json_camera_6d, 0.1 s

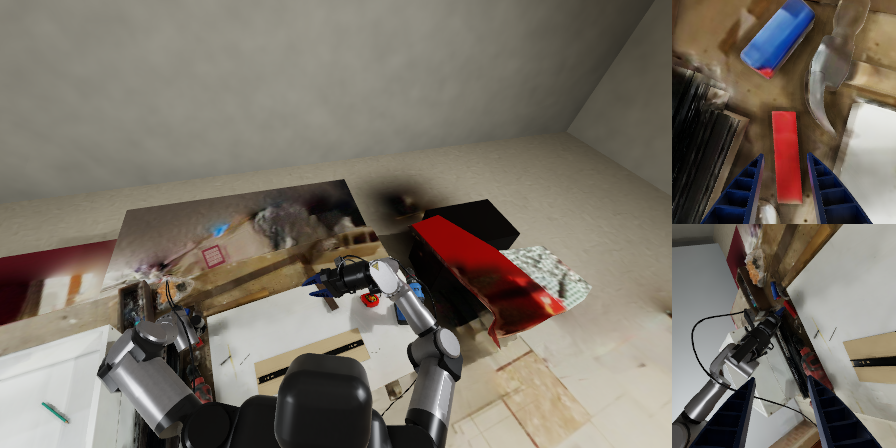R -96 231 992, -85 31 42, 49 73 47, 44. L -597 461 1182, -30 39 87, 76 -46 46, 36. Camera 1229, 3 -69 -73
{"right": {"position": [-0.096, 0.231, 0.992], "rotation": [0.161, -0.611, 0.775, 0.493, 0.730, 0.473], "gripper": 0.044}, "left": {"position": [-0.597, 0.461, 1.182], "rotation": [-0.580, -0.800, 0.155, 0.758, -0.461, 0.462], "gripper": 0.036}}

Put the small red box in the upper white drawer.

{"right": {"position": [-0.096, 0.231, 0.992], "rotation": [0.161, -0.611, 0.775, 0.493, 0.730, 0.473], "gripper": 0.045}, "left": {"position": [-0.597, 0.466, 1.184], "rotation": [-0.598, -0.787, 0.153, 0.742, -0.471, 0.477], "gripper": 0.037}}
